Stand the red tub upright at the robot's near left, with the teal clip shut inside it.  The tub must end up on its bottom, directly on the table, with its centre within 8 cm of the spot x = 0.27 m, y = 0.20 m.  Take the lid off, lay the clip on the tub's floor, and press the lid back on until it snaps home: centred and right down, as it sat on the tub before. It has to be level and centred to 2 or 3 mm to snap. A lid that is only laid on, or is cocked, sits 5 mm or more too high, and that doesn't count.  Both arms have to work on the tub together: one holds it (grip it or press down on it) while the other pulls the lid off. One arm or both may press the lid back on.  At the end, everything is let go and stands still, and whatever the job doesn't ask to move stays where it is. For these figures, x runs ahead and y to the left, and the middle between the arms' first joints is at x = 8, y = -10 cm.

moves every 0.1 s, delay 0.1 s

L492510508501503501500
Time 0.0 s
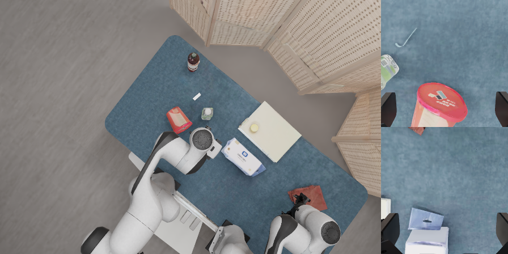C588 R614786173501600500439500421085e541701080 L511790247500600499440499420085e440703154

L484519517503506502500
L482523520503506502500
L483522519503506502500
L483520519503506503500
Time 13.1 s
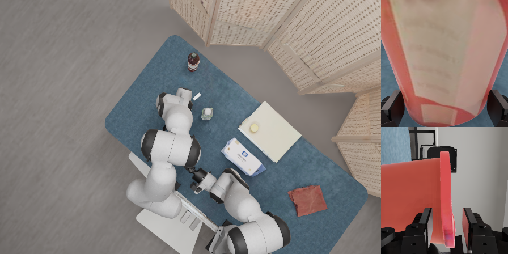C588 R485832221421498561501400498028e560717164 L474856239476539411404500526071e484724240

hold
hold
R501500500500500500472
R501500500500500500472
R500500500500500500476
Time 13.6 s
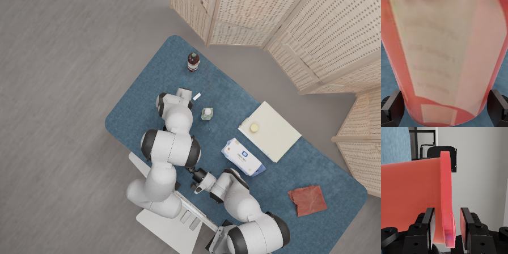C588 R485832221421498562501400498014e560717164 L474855239476539411404500526071e484724240

R500499500500500501485
R500499500500500501488
R500499500500500500488
R500499500500500500488
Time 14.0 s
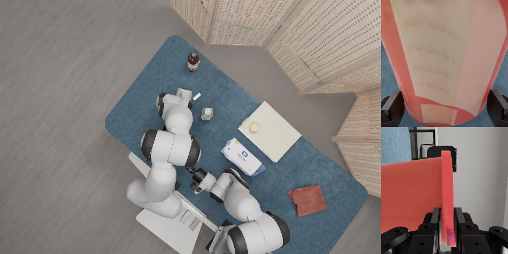C588 R485832221421498562502400499012e560717164 L474855239476539411404501526071e484724240

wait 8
R500495500
R500491500
R500488500
R499487500 L500502501
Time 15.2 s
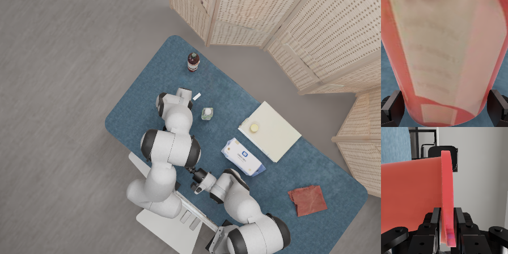C588 R485829221421499562501400499012e559715161 L474855239476539411403500526071e484724240

R500488500
R500491500 L500502501
R500488500 L500503502
R499488499 L500503502
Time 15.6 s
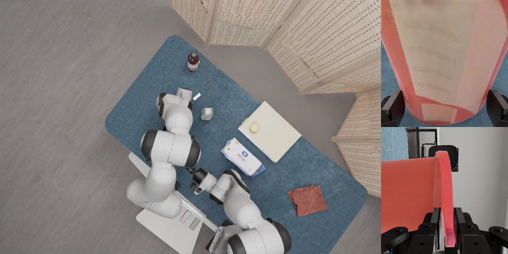C588 R485828222421500562500400500012e559712158 L474854239476538411404500526069e484724240

R499484499 L500504502
R499482499 L500505503
R499482498 L499506503
R502496498
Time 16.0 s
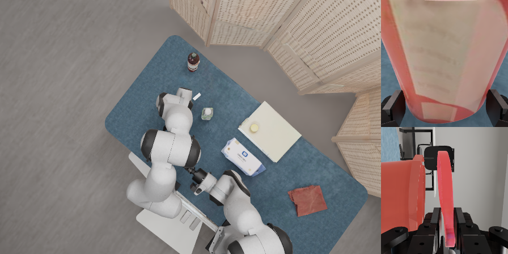C588 R485822221421498561502400498012e558710155 L475856239476540412404500526069e484724240

hold
R501502501
hold
hold
hold
